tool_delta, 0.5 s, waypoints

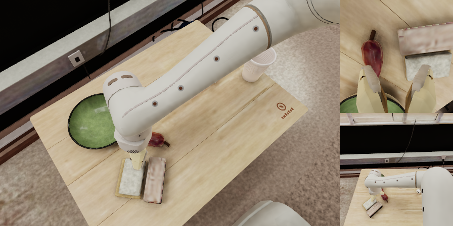R -91 634 203, 1 100 0, -24 0 -97, 93. Camera 699, -1 89 46, 100 1 0

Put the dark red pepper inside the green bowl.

R507442488500500507496
